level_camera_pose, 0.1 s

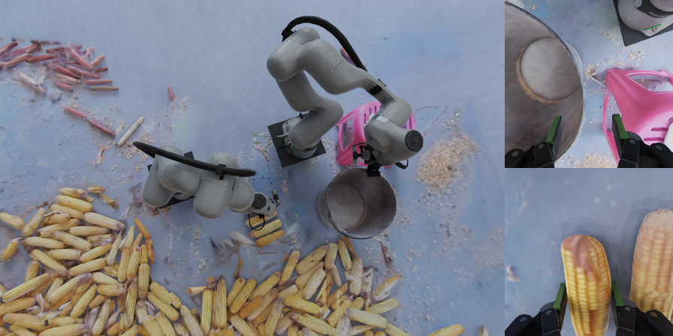R 24 1657 104, 0 100 0, 38 0 -92, 47. L 470 1256 257, -10 100 -1, -3 1 100, 57. Camera 1672, 0 98 19, 100 0 0
R506914276500600500538500408047 L618814314490600499497501600057

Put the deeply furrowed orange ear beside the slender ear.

R507914274500600500539500408006 L617819314490599500497500600040
